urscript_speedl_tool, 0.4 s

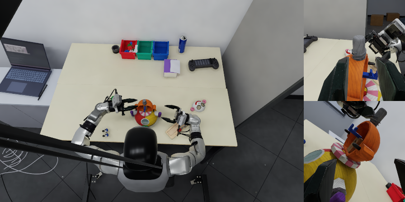R 52 880 395, -96 -20 20, 28 -63 72, 64. L -101 811 415, 98 1 18, 18 2 -98, 30. Camera 1058, -2 88 47, 100 2 0

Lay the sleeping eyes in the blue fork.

speedl(in_tool([0.000, 0.000, 0.000, 0.00, 0.00, 0.00]), a=5) # right
rq_move(60) # right
speedl(in_tool([-0.055, 0.016, -0.073, 0.00, -0.28, 0.00]), a=5) # left
rq_move(185) # left
